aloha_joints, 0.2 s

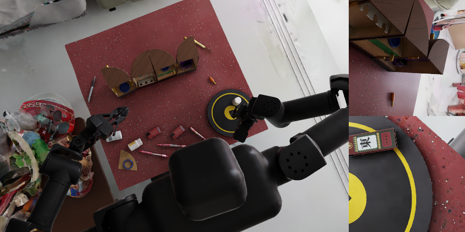R joints -93 -81 152 -139 35 28 49, 174 -297 82, 1 0 -100, 74 68 0, 37. L joints 4 81 -24 -122 48 4 -27, 369 160 256, 32 -82 -47, -93 -37 0, 0. Camera 138 42 1349, 12 -5 -99, -38 -92 0
[0.070, 1.407, -0.424, -2.132, 0.844, 0.061, -0.473, 0.00, -1.623, -1.411, 2.650, -2.426, 0.616, 0.488, 0.862, 0.39]

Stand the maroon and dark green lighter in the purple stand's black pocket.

[0.070, 1.407, -0.424, -2.132, 0.844, 0.061, -0.473, 0.00, -1.630, -1.448, 2.677, -2.433, 0.675, 0.446, 0.884, 0.38]
